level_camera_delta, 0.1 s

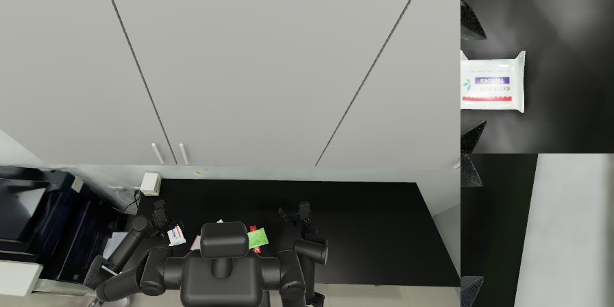R 303 1204 460, -19 60 78, 97 2 22, 108. L -348 1349 361, 0 100 0, 91 0 41, 101. Camera 1403, -1 83 55, 100 1 0

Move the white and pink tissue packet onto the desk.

L502505499500500500499
